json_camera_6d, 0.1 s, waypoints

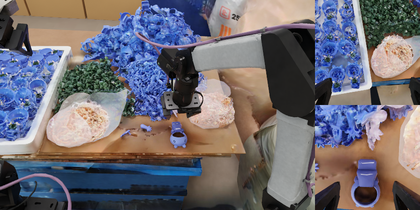R 67 34 717, -5 59 81, 99 -8 12, 61. L -362 -133 540, 2 33 94, 100 7 -4, 90. Camera 588, 3 -72 -70
{"right": {"position": [0.067, 0.034, 0.717], "rotation": [-0.135, -0.807, 0.575, 0.989, -0.079, 0.121], "gripper": 0.061}, "left": {"position": [-0.362, -0.133, 0.540], "rotation": [0.080, -0.941, 0.328, 0.997, 0.070, -0.043], "gripper": 0.090}}

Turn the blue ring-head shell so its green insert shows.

{"right": {"position": [0.065, 0.041, 0.720], "rotation": [-0.138, -0.797, 0.589, 0.989, -0.080, 0.124], "gripper": 0.061}, "left": {"position": [-0.362, -0.133, 0.540], "rotation": [0.081, -0.941, 0.328, 0.997, 0.070, -0.043], "gripper": 0.090}}
